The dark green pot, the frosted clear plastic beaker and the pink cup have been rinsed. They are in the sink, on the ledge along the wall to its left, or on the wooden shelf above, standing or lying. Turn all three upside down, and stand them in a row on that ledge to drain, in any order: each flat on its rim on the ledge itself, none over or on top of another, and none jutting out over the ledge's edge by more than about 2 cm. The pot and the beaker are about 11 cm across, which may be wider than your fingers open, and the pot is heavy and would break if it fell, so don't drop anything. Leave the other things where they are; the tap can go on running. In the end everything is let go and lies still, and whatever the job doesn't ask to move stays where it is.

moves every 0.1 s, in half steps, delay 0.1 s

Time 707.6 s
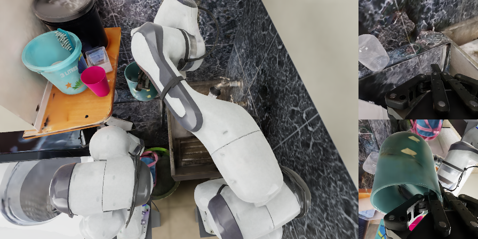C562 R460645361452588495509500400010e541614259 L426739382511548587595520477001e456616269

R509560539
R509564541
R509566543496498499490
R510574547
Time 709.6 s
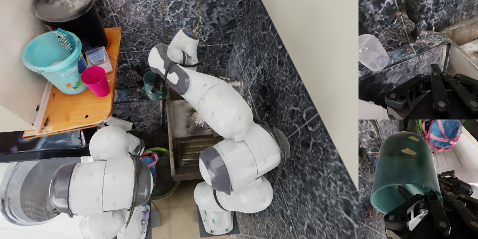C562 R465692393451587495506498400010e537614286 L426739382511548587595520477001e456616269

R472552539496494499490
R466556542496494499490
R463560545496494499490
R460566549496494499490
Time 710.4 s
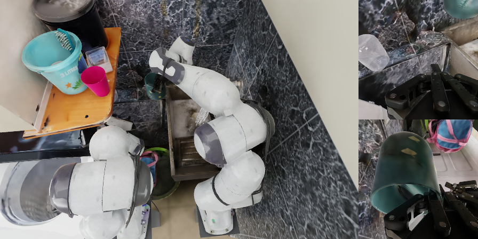C562 R461710407449586494505497400010e535619304 L426739382511548587595520478001e456616269

R460558537497492496490
R458564539497492494490
R456568542497492494490
R453576546497492494490
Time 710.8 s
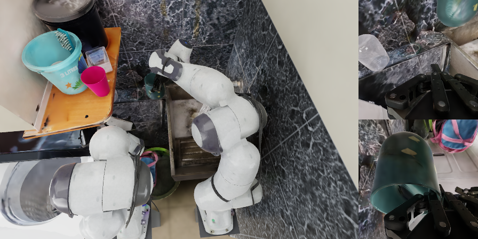C562 R459719414449586494505496400010e533623313 L426739382511548587595520478001e456616269

R457562536497492494490
R452566539497492494490
R448568541497490494490
R443572546497490494490
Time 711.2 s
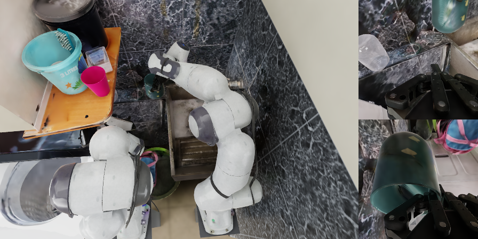C562 R456728421449586494505496400010e531629322 L426739382511548587595520478001e456616269

R433576550497492494490
R426578553497492494490
R423574551497494494490
R418570552497494494490
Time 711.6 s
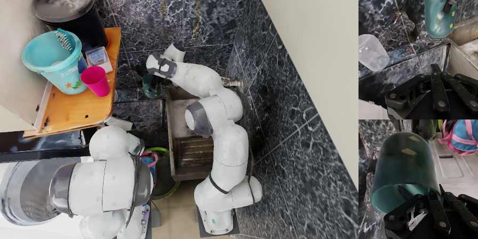C562 R450737429448585493507496400010e529638331 L426739382511548587595520478001e456616269

R416568553497496492490
R417564548497496492490
R425564539495496493490
R436562527495496493490
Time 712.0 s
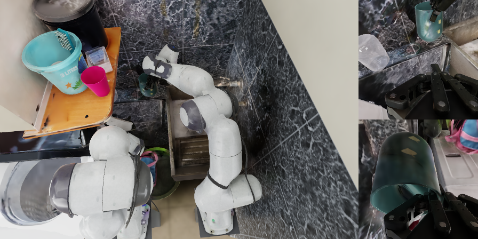C562 R442745437447585494507497400010e524649340 L426739382511548587595520478001e456616269

R448558517494494491490
R459554507494494491490
R465546500494494491490
R470542493494494491490
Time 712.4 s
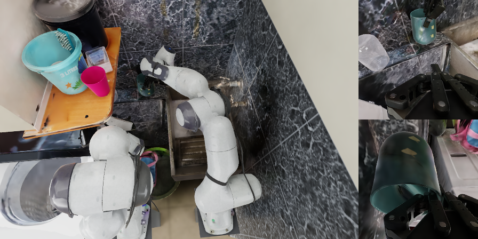C562 R437752443447584494507497400010e521659344 L426739382511548587595520478001e456616269

R473532486494494489490
R477530482494494489490
R476530478494494489490
R476528478494494491490
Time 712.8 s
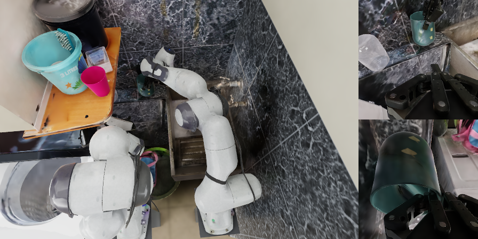C562 R437755444447584494507497400010e520662346 L426739382511548587595520478001e456616269

R478532475494494491490
R478534477494496491490
R478532477494494491490
R476526480496494490490
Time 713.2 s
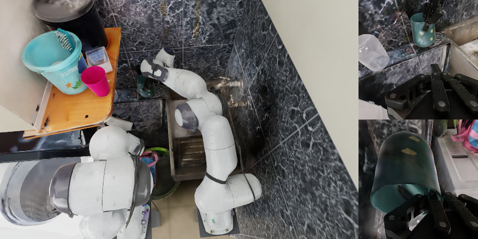C562 R437757444447585493507496400010e520663346 L426739382511548587595520478001e456616269

R476522480496494490490
R476518480496494490490
R476518480496494490490
R476518478496494490490
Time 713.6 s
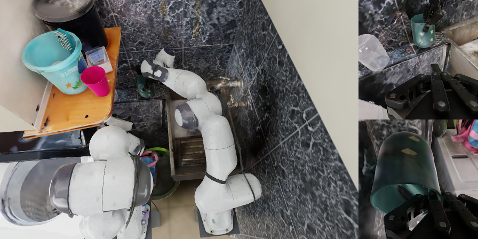C562 R437757444447585493507496400010e519664346 L426739382511548587595520478001e456616269

R478516479497496492490
R486512486497498494490
R495506495
hold
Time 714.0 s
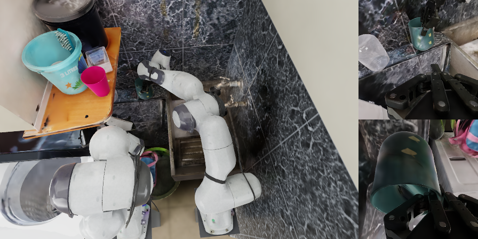C562 R433759442450586491509495400010e517665346 L426739382511548587595520478001e456616269

R506502499
R506502499
R506502499
R506502499
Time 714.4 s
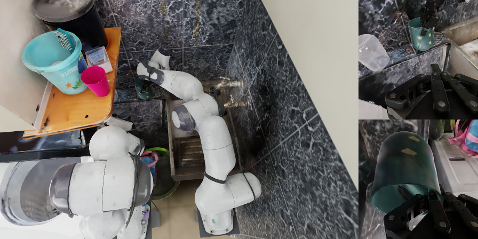C562 R433759442451587491509495401010e517666346 L426739382511548587595520478001e456616269

R506504499
R506508499
R506508499
R506508499
R506508499498500500530
R506508499498500500530
R506508499498500500530
R504508497500500500519
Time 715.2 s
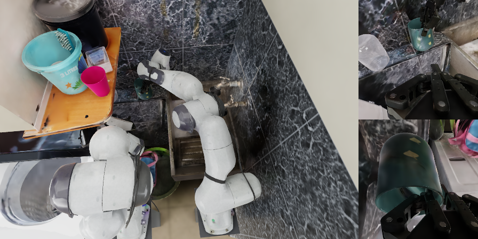C562 R434759442451587491508495400034e517666346 L426739382511548587595520478001e456616269

R497508492500498500506
R490506489
R490504491
R493502493
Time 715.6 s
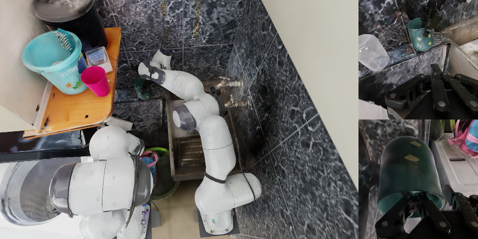C562 R434760442450586491508494401040e518666347 L426739382511548587595520478001e456616269

R497502496
hold
hold
hold
R515478504500500500522
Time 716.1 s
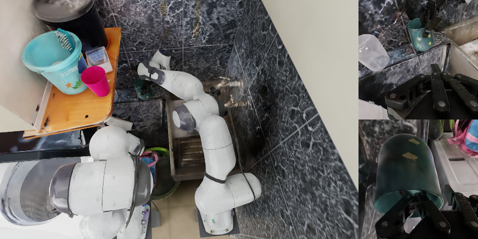C562 R433760441451586490509494401040e517666347 L426739382511548587595520478001e456616269

R527454506500500500522
R544426509500502502522
R560404508500504502509
R567406501498512512500
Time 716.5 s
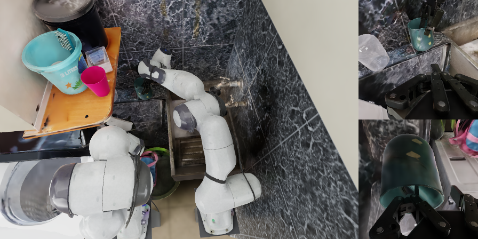C562 R435756443450586492508495400062e519664346 L426739382511548587595520478001e456616269

R568418493496518523500
R562434484496526535500
R558446482497532541500
R558454480497534543500
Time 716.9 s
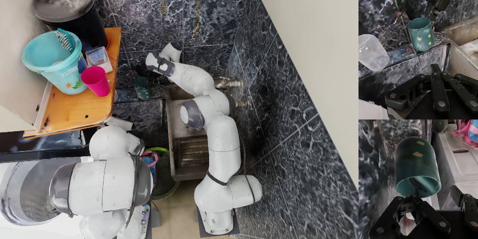C562 R444745446441581497500496400062e526656344 L426739382511548587595520478001e456616269

R557454478495536543500
R541462477497526529500
R527470479497516517500
R511476482497508509500
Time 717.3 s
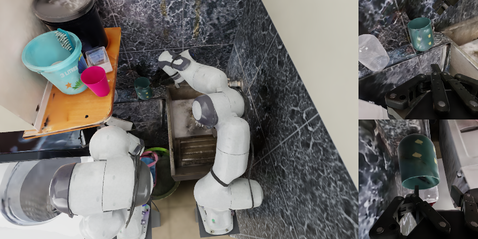C562 R452741445427568505487494401062e536648342 L426739382511548587595520478001e456616269

R500478488499506506500
R499480492499506506500
R501482496501506506500
R505484495501506504500
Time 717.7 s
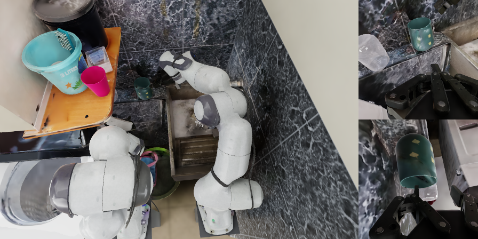C562 R451740444426567506485493401062e537647340 L426739382511548587595520478001e456616269

R506488497
R506492497
R502496500
hold
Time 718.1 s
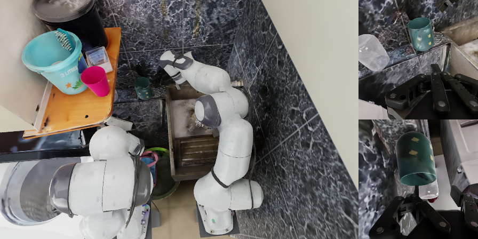C562 R452738444426567508484493402062e538645339 L426739382511548587595520478001e456616269

R498502502
R496502503
R496502503
R497502505
R499502504
R499502504
R499502504
R499502504
R499502504
R499502504
R499502504
R499502504
R499502504
R499502504
R499510504498498502500e499512508
R501530508496496511500e497526519
R502558512495494521500e491550534
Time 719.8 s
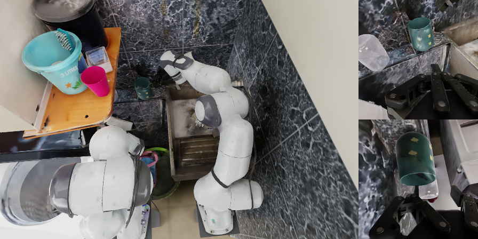C562 R452739443425566508484493402062e538646340 L426739382511548587595520478001e456616269

R503584520495492531500e486576549
R501606528500492538500e477600559
R496610537507492541500e472616562
R493604544515494542500e465624557
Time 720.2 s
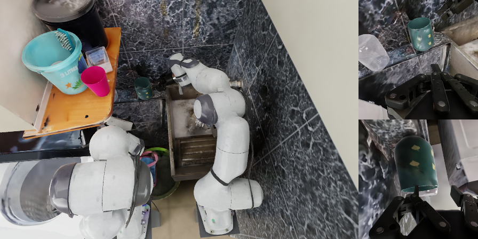C562 R454750445415553505487489401062e537654345 L426739382511548587595520478001e456616269

R491588546521496539500e465618546
R489566542523498531500e467602534
R487540533520498521500e473574521
R488514522512496510500e479544510
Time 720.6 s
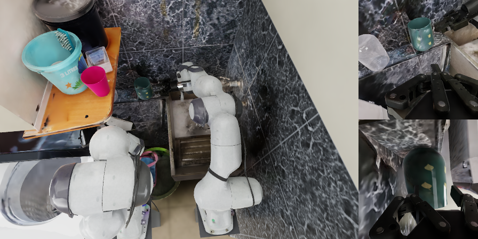C562 R455765450407534510488496401062e534669351 L426739382511548587595520478001e456616269

R488496512507496503500
R489486508
R490486502
R492490499
